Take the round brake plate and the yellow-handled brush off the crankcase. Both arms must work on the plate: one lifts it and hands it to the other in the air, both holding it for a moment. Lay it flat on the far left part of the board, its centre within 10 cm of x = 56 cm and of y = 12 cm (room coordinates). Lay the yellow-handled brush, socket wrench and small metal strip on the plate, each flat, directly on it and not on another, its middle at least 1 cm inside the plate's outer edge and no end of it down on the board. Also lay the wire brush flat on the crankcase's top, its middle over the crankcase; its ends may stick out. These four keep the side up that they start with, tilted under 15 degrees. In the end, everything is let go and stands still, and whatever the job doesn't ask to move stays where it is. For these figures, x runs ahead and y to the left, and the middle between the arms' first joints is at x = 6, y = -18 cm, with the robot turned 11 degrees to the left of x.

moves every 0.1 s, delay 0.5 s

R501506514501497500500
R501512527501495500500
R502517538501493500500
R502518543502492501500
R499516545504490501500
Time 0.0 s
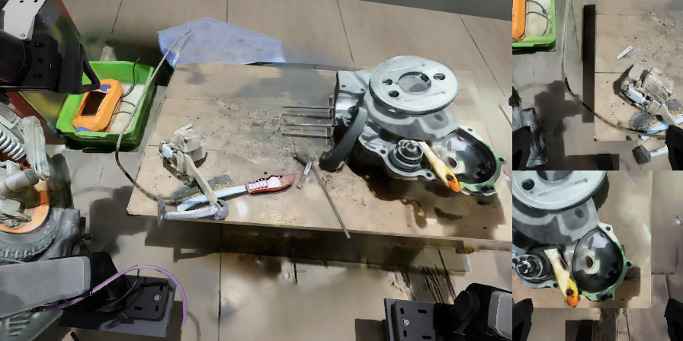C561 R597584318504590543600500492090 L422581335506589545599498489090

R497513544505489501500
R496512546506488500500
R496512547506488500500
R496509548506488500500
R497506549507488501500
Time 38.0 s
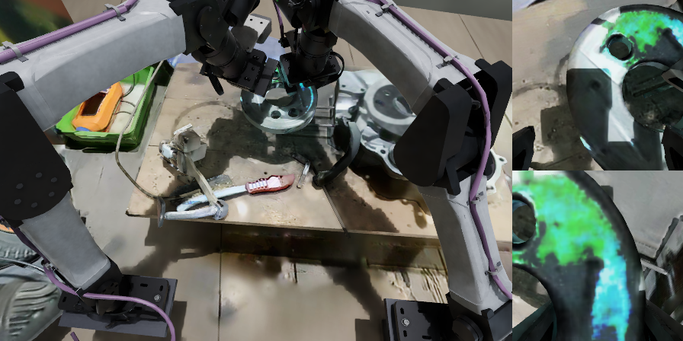C561 R520623365495597522596499528054 L491609361523587543588501452085

R499496503 L506530512494500494495
R499496503 L507538513493501494495
R499496503 L505537511493500496500
R498496502 L506536508493501497500
R498496502 L508531507494501497500
R498496502 L507528507495501497500
R499496502 L506529506496500498500
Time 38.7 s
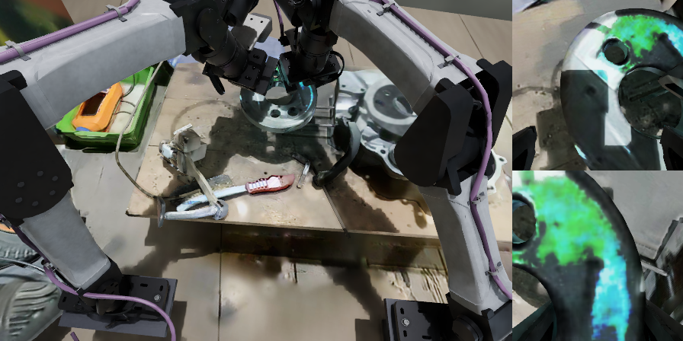C561 R520623365495597522596499528054 L492611363527586543588496452080

R499496503 L504528505496500499500
R499496503 L504527504496500499500
R498496502 L504524503496500500500
R498496502 L503525502496500500500
R499496502 L503526502496500500500
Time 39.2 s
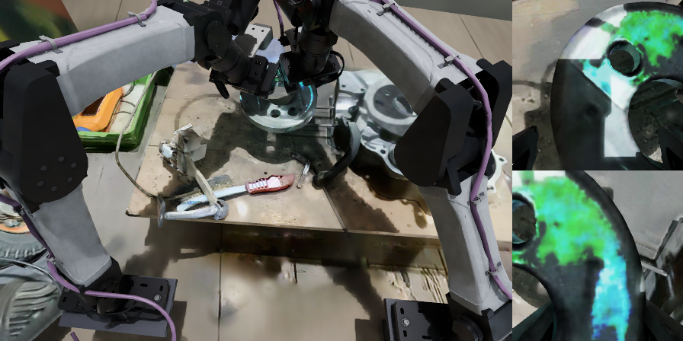C561 R520623365495597522596499528054 L494618366530587540587492452080

R499496502 L503527503496501500500
R499496502 L503527502495501501500
R498496502 L502524501495501501500
R499496502 L502521501496501501500
R498497502 L502517500497501500500
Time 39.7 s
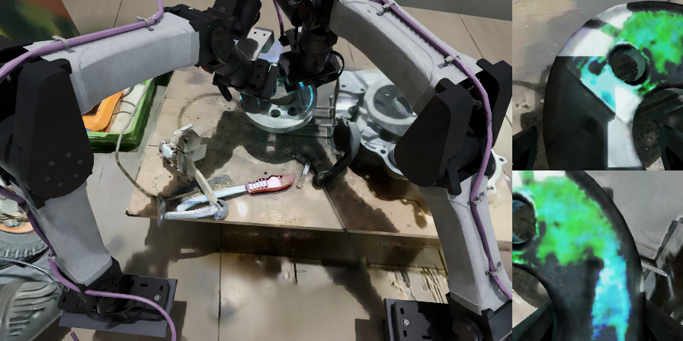C561 R520623365494597522596499528054 L495621367531586540587491452080

R498496502 L502517500497500500500
R498497502 L501518500496500500460
R498497501 L501518500496501501460
R498497502 L500519497496502502463
R498497501 L500521494495505504468
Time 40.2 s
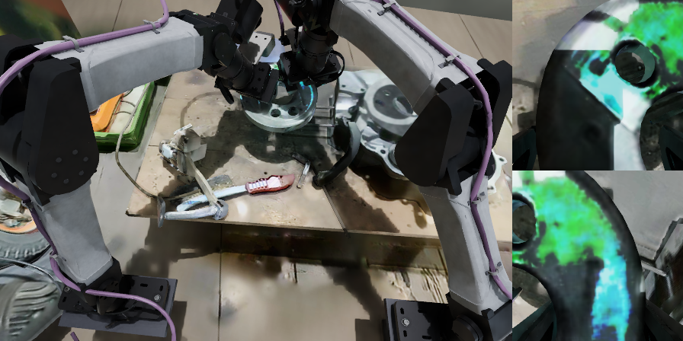C561 R520623365494597523596499528054 L495623368530587540587491452080

R499497502 L500521494495505504469
R499497502 L500521494495505504469
R499497502 L500521494495505504490
R498497501 L500521494495505504490
R498497501 L500520494495505504490
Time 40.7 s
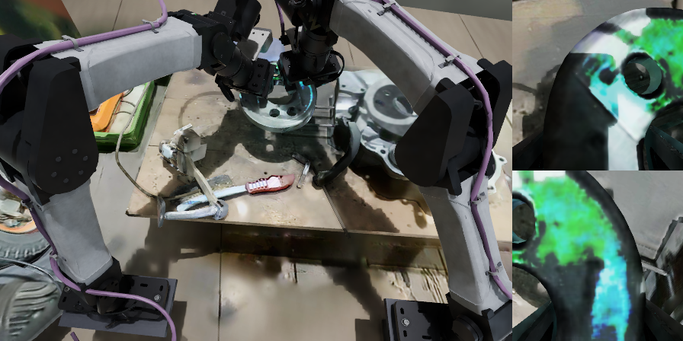C561 R520623365494597523597499526054 L495622370531585542589489456061

R498496502 L499519494495504504490
R496493503502497502490 L497515494496504504490
R495492503502497502490 L496514494496503504490
R495492503502497502490 L496514494496503504490
R495492503502497502490 L496514494496503504490
R495492503502497502490 L495514494497503504490
R494492503503497503490 L495514494497503505490
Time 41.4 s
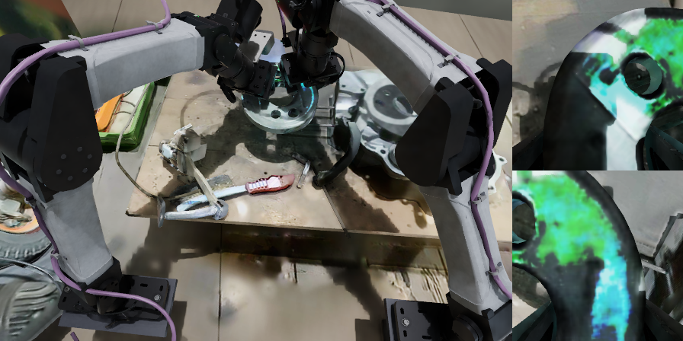C561 R521624365496597522597499525054 L496624370532585541589488455061

R494493503502496503490 L495514494497503505490
R493493503502496503490 L494514494496503505490
R493493503502496503490 L494515494496503505490
R493493503502496503490 L493509496497503506517
R493493503502496503490 L493502497498503508517
R493493503502496503490 L492497499499502509515
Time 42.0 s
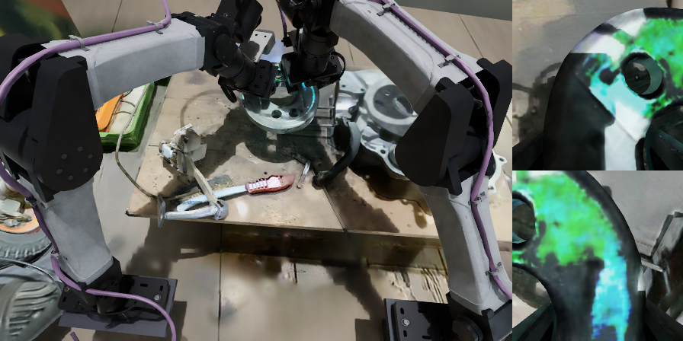C561 R521623365497598522597498524054 L496624370533585541588487455061

R496497502 L493487503501500507500
R497500501 L492486504502499507500
R499503500 L494489503502499506500
R500503500 L495491503502499504500
R501503500501501497490 L497492503503499503500
R502503500501501496490 L498493503503499502500
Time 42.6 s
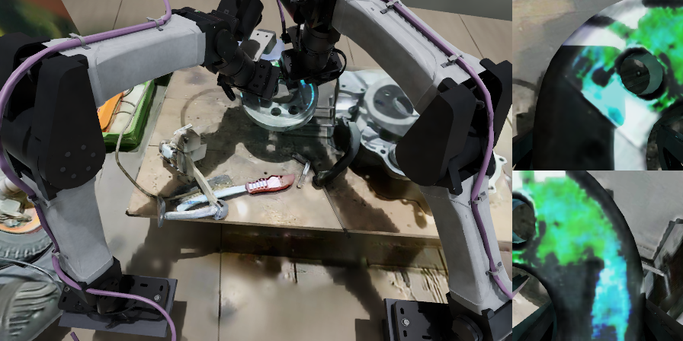C561 R520621366493597523596501527054 L496622370531587539587491452077

R503503500501501496490 L498493503503499502500
R503503500501501496490 L498493503503499502500
R503503500501501496490 L498493503503499502500
R503503500501501496490 L498493503503499502500
R503503500501501496490 L498493503503499502500
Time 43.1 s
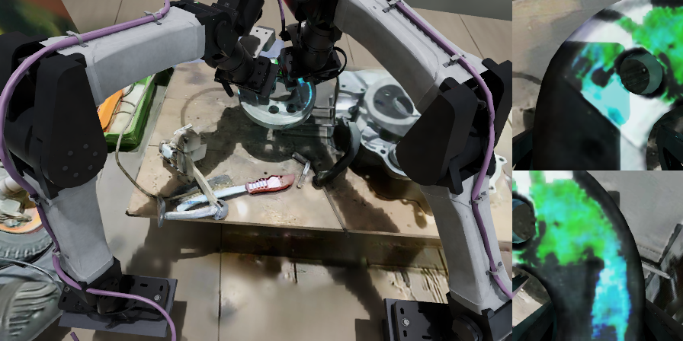C561 R519621366490597523596504528054 L494622370528588539587494452077

R502503499501501497490 L499493503502499502500
R502504498500500497490 L499494502
R503504498500500496490 L500496501
R503505497499500496490 L501498500
R503506497499500496490 L502498500
R503506497499500496490 L502498500
R503506497499500496490 L502498500
R503506497499500496490 L502498500
R503506497499500496490 L502498500
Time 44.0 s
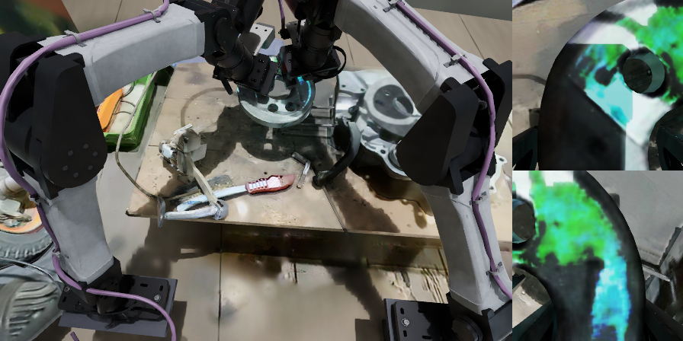C561 R518620367489596524596504527054 L494620371525588540588497452077

R503506497499500496490 L502498500
R503505497499500496490 L502498500
R504506497499500496490 L502498500
R504505497499500496490 L502499500
R504505497499500496490 L502499500
R504506497499500496490 L502499500
R504506497499500496490 L502499500
R504506497499500496490 L501497502501500495491
R504506497499500497490 L500496503501499491491
R504506497499500497490 L500492505501499491495
R504506496498499497490 L499488505501499492500
R503504498 L499485505502499493500
R503504498 L499485506502499494500
R503504498 L499486506502499494500
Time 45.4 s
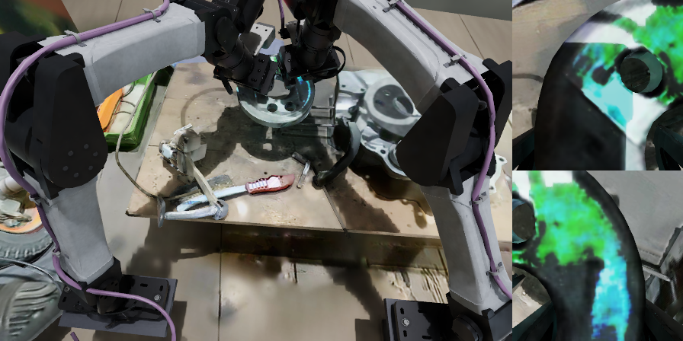C561 R518620367490596525596503527054 L494620370526588540587496451069

R503504498 L498485506502498494500
R503504498 L498485506502498494500
R503504498 L498485506502499494500
R503504498 L499485506502499494460
R503504498 L499485506502498494460
R503504498 L499485506502499494461
R502504498 L498485506502498494490
R503504498 L498485506502499494490
R503504498 L498485506502499494490
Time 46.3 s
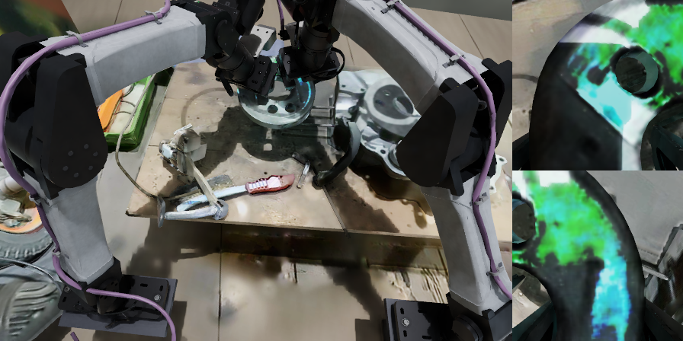C561 R519621366491596525596502527054 L495621370527588539587495451069

R503504498 L499485506502499494490
R503504498 L499485506502499494490
R503504498 L499485506502499494490
R503504498 L498485506502499494490
R503504498 L499485506502499494490
R503504498 L499486505502499494490
R502504498 L499486505502499494490
R502504498 L499486505502499494490
R502504498 L499486505502499494490
R503504498 L499486506502499494490
R503504498 L499486505502499494490
R502503498 L500487504502500496466
R503504498497499501490 L502488501503502497468
R504504498497499501490 L502488501504503498469
R504504498497499501490 L502488501504503498469
R504504498497499501490 L502488501504503498490
R504504498496499501490 L502488501504503498490
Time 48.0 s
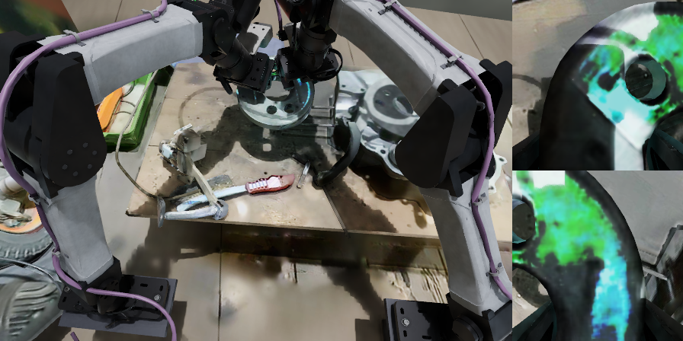C561 R518620366493596527596499526054 L494621371528587539589492455061

R504504498496499501490 L502488501503503498490
R504504498497499501490 L502488501503503498490
R503505498497499501490 L502489501503503498490
R503506498496499501490 L502490501503503498490
R504506498496499501490 L502490501503503498490
R504506498496499501490 L502490501503503498490
R504506498496499501490 L502490501503503498490
R503506498496499501516 L502490501503503498490
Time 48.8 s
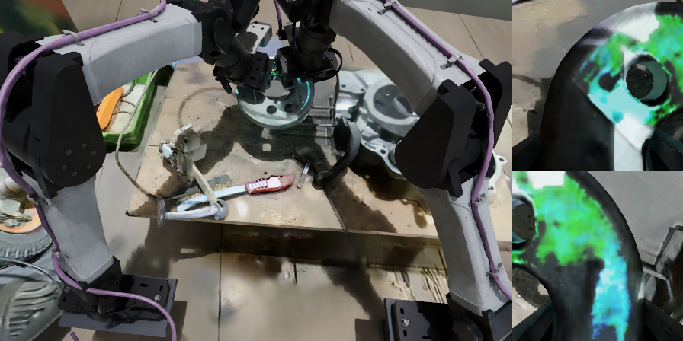C561 R518620366494596527596499526054 L494620371528587540589492455061

R503506498496499501516 L502490501503503498490
R502505497497499501514 L502491501503503498490
R501506499497502502500 L506491502502499496490
R502507499497504502500 L506493502501497496490
R502509499496505502500 L505495502501497496490
R502510499496506502500 L505495502501496496490
R503509500496506502500 L505495502501496496490
R504496499498506503500 L505495503501496497490
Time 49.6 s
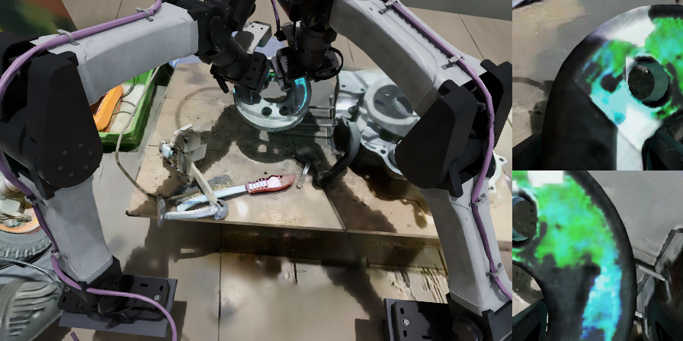C561 R518619366493596526595498532069 L493620371529587539586493450060

R504483498499506504500 L505495503501496497490
R514476490498507503500 L505495504501496497490
R523474482496507503500 L505495503501495496490
R529481476493507502500 L505495503501495496490
R533493473490507505493 L497496511501492498490
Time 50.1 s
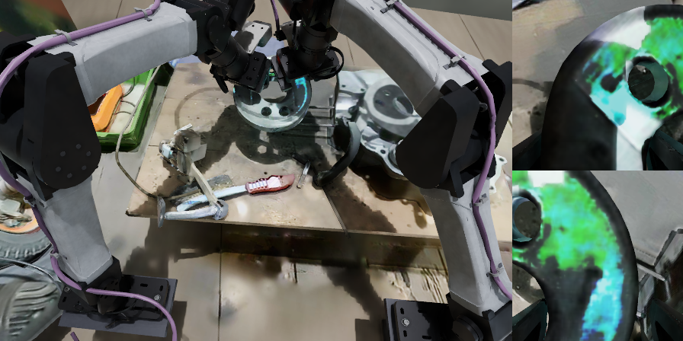C561 R518619365492596526594498533069 L493619371530587539586493449060

R534504472488506509493 L489497519501489499490
R534511471487506513500 L481498526501487500490
R520510484491506513500 L484497525501487500490
R516508486492505516492 L485500529501487501490
R516509485490505518492 L485507530500487502490
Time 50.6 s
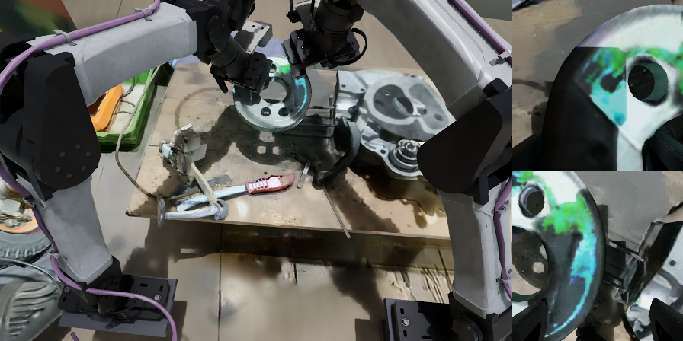C561 R526605360492596528595499532066 L493619371530587539585494448060

R520513478487505519500 L484514530499487503490
R521518478487506519495 L478523532498486503490
R518525477488505519495 L472528534498486504490
R507524483490503516500 L479524529498488503490
R497517493493503513500 L479524530499490502490
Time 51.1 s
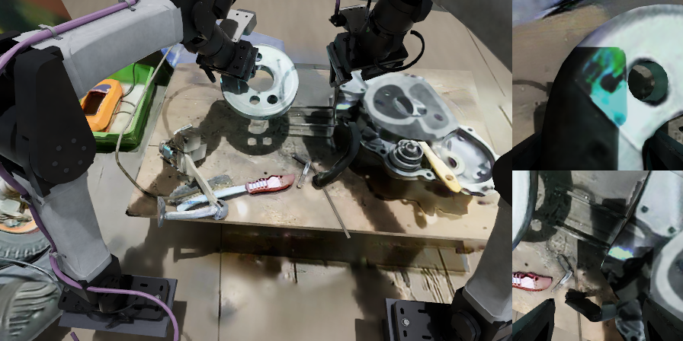C561 R539605349483597518595512529055 L485615378526586544590496456060

R490510501496503510500 L480524531500491502490
R490508501496504508500 L488521526500493501490
R493509499495504506500 L488524527501493500490
R494509498494505506500 L489525526501494499490
R494509498494505505500 L490524527502495499490
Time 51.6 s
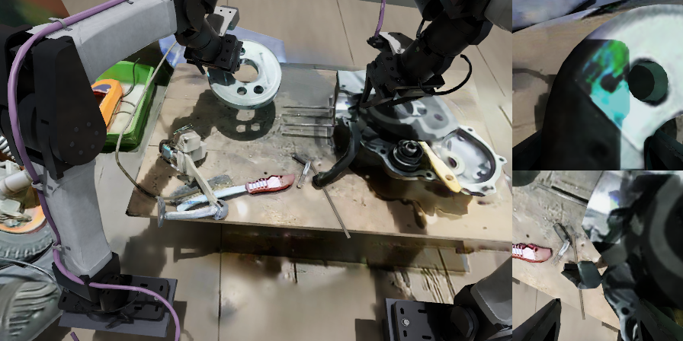C561 R550609341470595509593528524051 L474621387517588544594500465060

R495509498494505505500 L495520524502495498490
R495509498494505505500 L497518522502495498490
R495509498494505505500 L501515521502496497490
R495509498494505505500 L502514521502496497490
R495510498494505505500 L502515520502496497490
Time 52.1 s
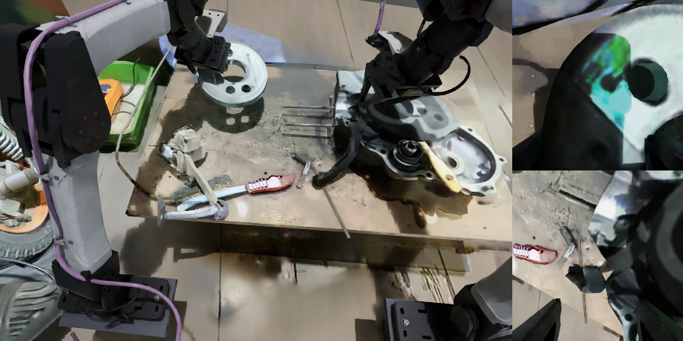C561 R549609342467594510592529526051 L467627392514589543594502467060

R495509498494505505500 L501516519502495497490
R496509498494505504500 L501517517501495497490
R497509499495505504500 L501517517501495497490
R497509499495505504500 L501517517501496497490
R497509499495505504500 L503515516501496497490
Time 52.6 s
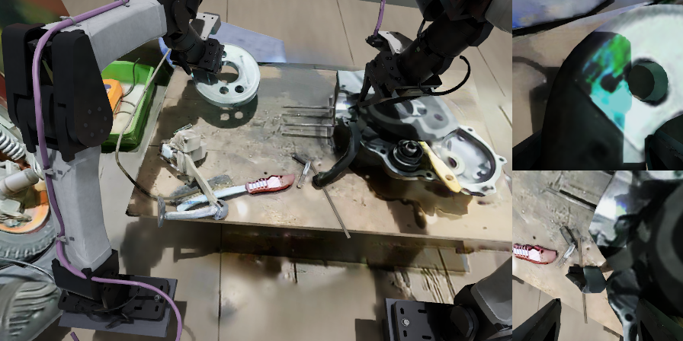C561 R549609342467594510592530526051 L463630395513589544594502467060

R497508499495505503500 L505512515501496497490
R497507499495505503500 L507510514501495496490
R498508499495505503500 L508510513501495496490
R498507499495505503500 L507511512501495497490
R498507499495505503500 L507511511501495497490
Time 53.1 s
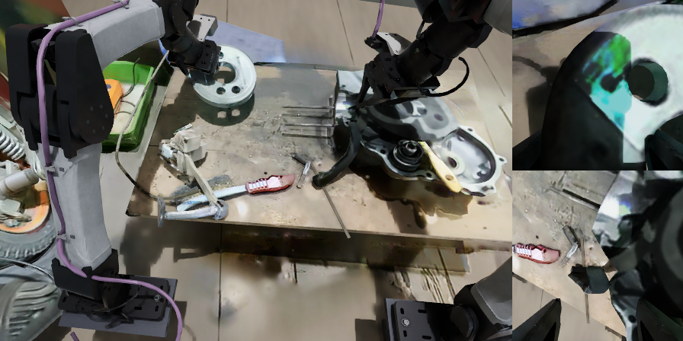C561 R548610341465593509591531526051 L461632397513589544594503467060

R498508499495505503500 L507511511501495497490
R498507499495505503500 L507511511501495497490
R498507499495505503500 L507511511501495497490
R498508499495505503500 L507512511500495497490
R498507499495506503500 L506510509500495497490
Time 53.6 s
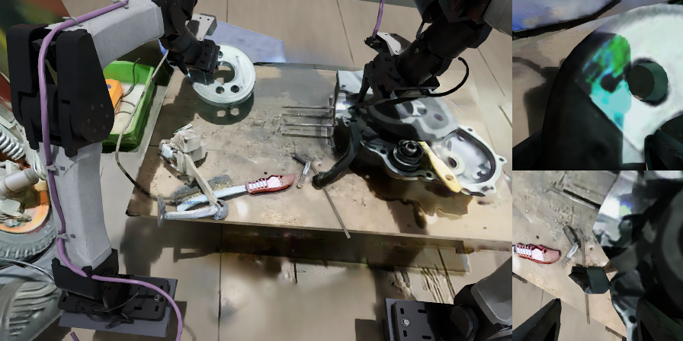C561 R548610341465593509591531526051 L461632398513589544594503467060

R498507499495506503500 L505508508500495497490
R498507499495505503500 L505505507500495497490
R498507499495505503500 L505505507501495497490
R498508499495505503500 L506505507501495497490
R498508499495505503500 L505506507500495497490
R498508499495505503500 L505506506500495497490
R498508499495505503500 L505506506500495497490
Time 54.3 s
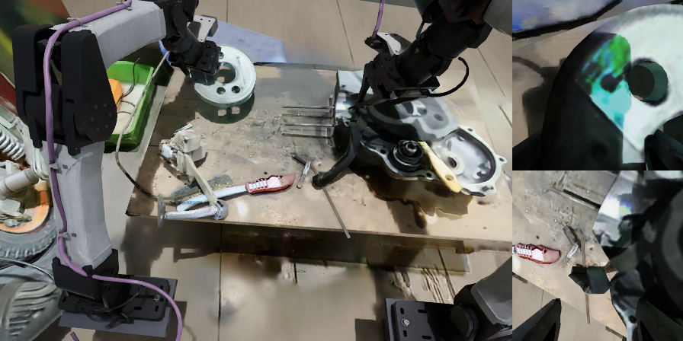C561 R548610341465593509591531526051 L461634399513589544594503467060

R498508499495505503500 L505506506500495497490
R498507499495504503500 L505506506500495497490
R498506500496503502500 L505506506500495497490
R499505501497502501500 L504505506500496498490
R500506501498502500500 L503503505500497498490
R500506501 L502501503
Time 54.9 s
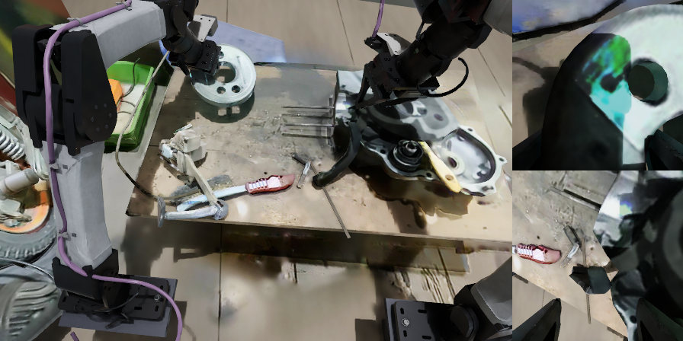C561 R548610341465593509591532525051 L461633399513588545594503467060

R500506501 L501499502
R500505501 L501499501
R501505501
R501511497503496503495 L501512501
R501517494509491506495 L502526501
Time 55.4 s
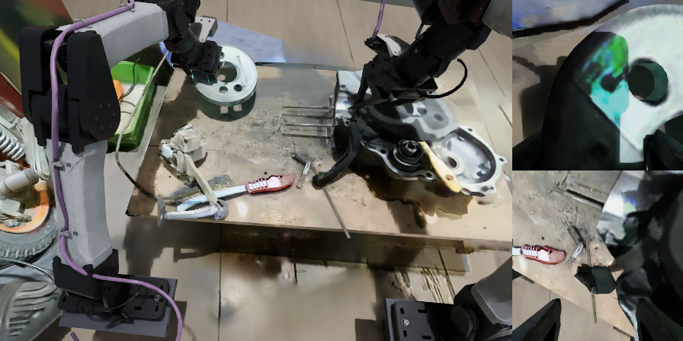C561 R547610341463593508591534522051 L461635401513589545596500471060

R500520491514487508494 L502539500499500500490
R498512497520484510500 L501550497496500500490
R493509505522485510495 L500548495495500500490
R490511510520486509500 L500540495497500500490
R487513513515490506500 L501528496
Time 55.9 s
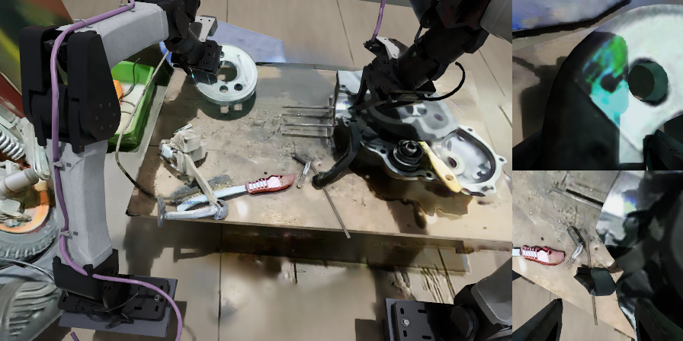C561 R547613340462592508591536522047 L462635401514588546596500471060

R486513515511493504500 L502522498
R486511514508496503500 L501515498
R486512511505497502500 L501513497
R489511507503497501500 L499512494
R493509505 L499513493
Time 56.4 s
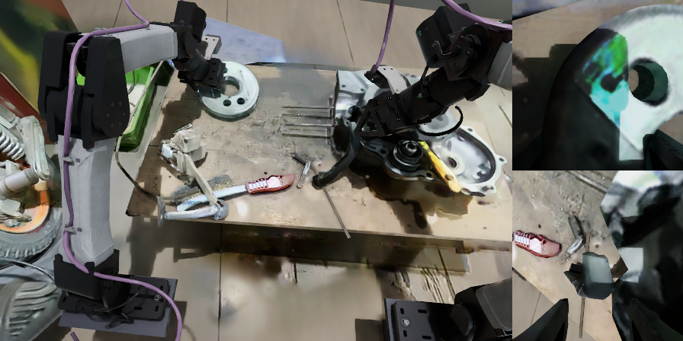C561 R547623335451586515582540541040 L462650401513589543596500471060

R496508504 L499513492497500501524
R497508502 L499513492497500501524
R497508501 L498513492496500501520
R497508501 L494518486494500504500
R497508500 L492520483492500505500
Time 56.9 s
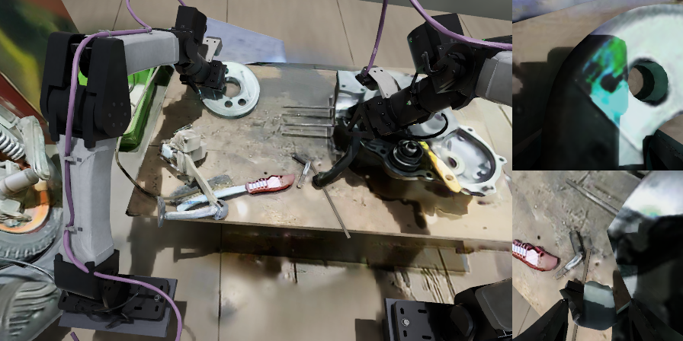C561 R544625338449584520580537546040 L462651403515587546596499471060

R497508500 L491522481491499506500
R497508500 L490523480491499506500
R497509500 L490523480491499506500
R497508500 L488511475491500506500
R498507500 L487498470490500506500
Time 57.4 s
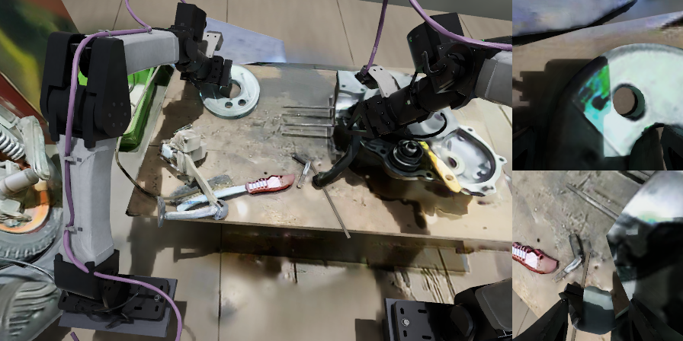C561 R544624339449583521580537547040 L464648406519584551596497471083

R498505500 L484486462489503508500
R498505500 L482478456487505509500
R498505500 L480488451483511513490
R498505500 L477504447479517516490
R498504500 L474517446476520518487
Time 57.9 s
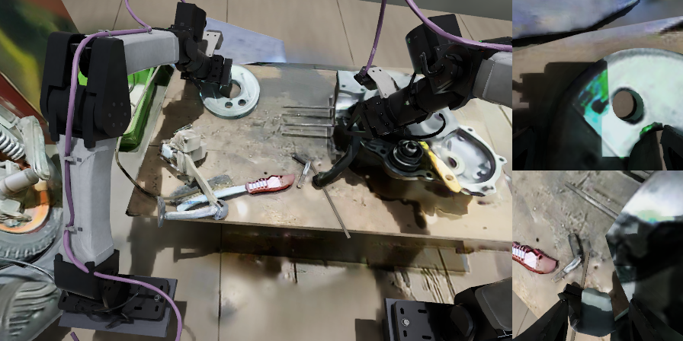C561 R543625339449584520580537547040 L464648406519584551596496471083

R498503500 L472519444474522519492
R498502500 L473515444475523519488
R499502499 L475511445475525519492
R500502499 L476512443475525518488
R500502499 L475513441474526518492
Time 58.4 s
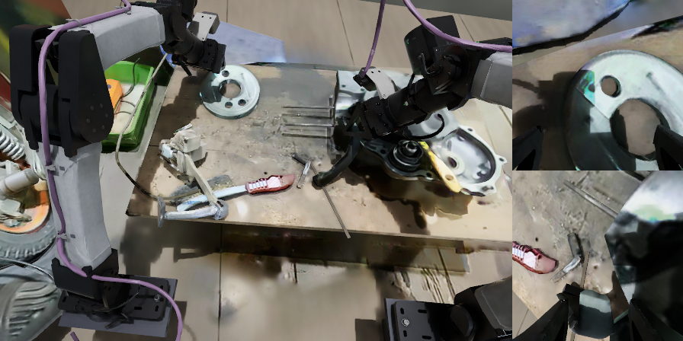C561 R543626339449584520580538547040 L462633400520586546592500461070

R500502499 L474516440472525519489
R500502499 L473516439472525519492
R500502499 L471522437472525519489
R500502499 L469532434471524519493
R500502499 L472533441473518517500
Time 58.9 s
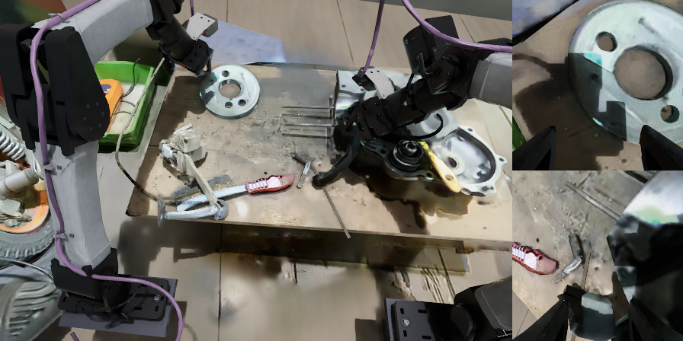C561 R543626339449583520580538547040 L457628392516593532579507439051

R500502499 L475529449477513514500
R500502499 L477530453480509511500
R501502499 L478533453482507510500
R501502499 L478531454483505510500
R502501499 L480522461487505508500
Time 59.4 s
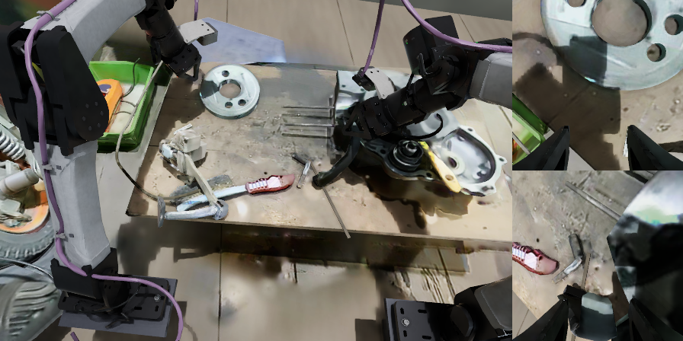C561 R543626339449583520580538547040 L453626382510598517560507420038

R503501499 L482515467489504508500
R503501499 L482515467489504507500
R503501499 L482516466489504507500
R503501499 L482518464488504507500
R503501499 L482518464488504508500
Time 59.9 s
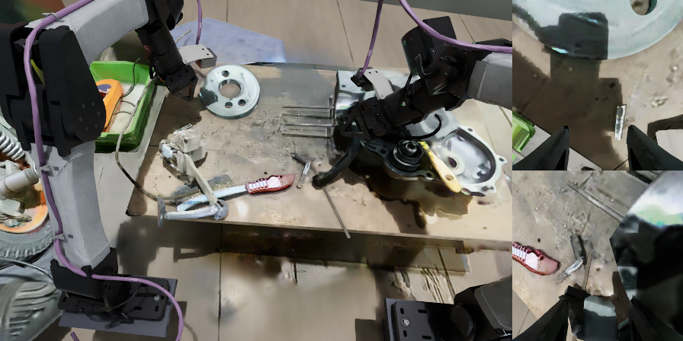C561 R542626339448583519579538547040 L450633375506600508555503417038

R502501499 L484515467488504507500
R502501499 L485513468488503507500
R502501499 L485512469488503507500
R502501499 L485512468487503507500
R502501499 L485512468487503507500
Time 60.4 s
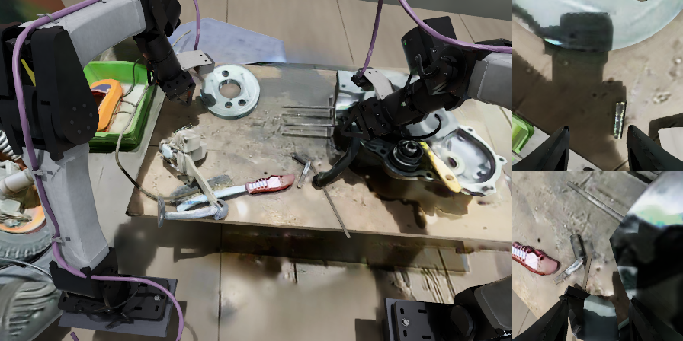C561 R542626339448583519579538547040 L449635374506599509555504416038

R502501499 L485512467487503507500
R502501499 L485512467487503507500
R502501499 L485512467486503507500
R502501499 L485512467486503507500
R502501499 L485512467486503507500
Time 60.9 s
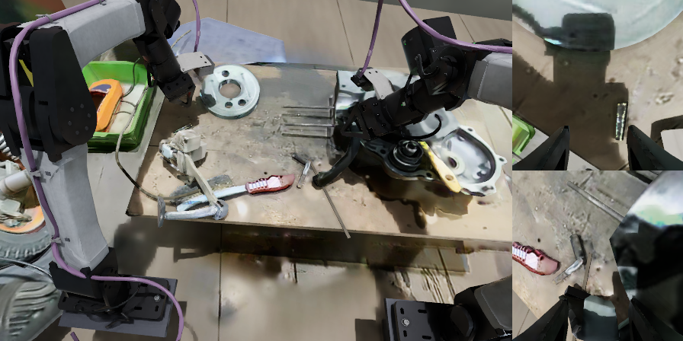C561 R542626339448583519579538547040 L449635374506599510554505416038

R502501499 L485512467486503507500
L485512467486503507500
L485512467486503507500
L487511469487502507500
L490508473489502505500
L494503481492501504500
L496501485494501502500
L497501486495500502500
L498501487495500502500
L498500487495500502500
L498500488495500501500
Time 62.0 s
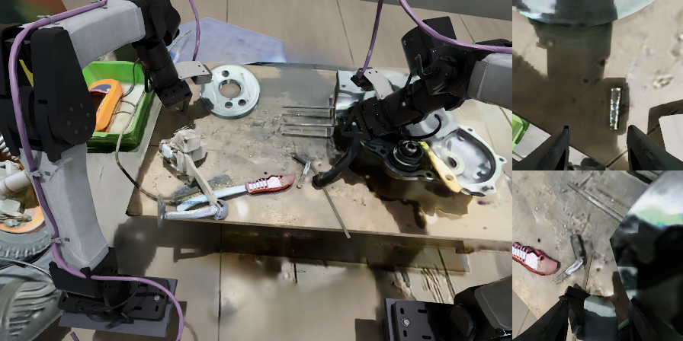C561 R542626339448583519579539547040 L446638370502600504552502415038

L498500488495500501500
L498500488495500501500
L498500488495500501500
L498500488495500501500
L498500488495500501500
